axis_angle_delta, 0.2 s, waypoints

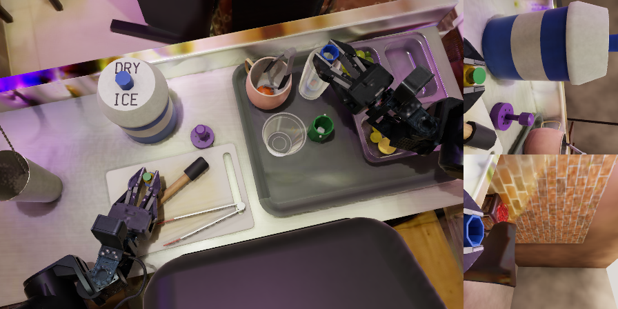R 446 -225 176, 84 54 0, 54 -84 -1, 31. L 309 157 51, 87 -43 -26, -44 -90 0, 22. Camera 152 15 821, 22 -4 -98, -20 -98 0

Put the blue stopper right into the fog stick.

right position: 0.1 0.0 -0.1; rotation: -0.48 0.71 -0.52 0.3; gripper: 1.5
left position: 0.2 -0.3 2.7; rotation: 0.36 0.20 0.91 0.6; gripper: 0.6
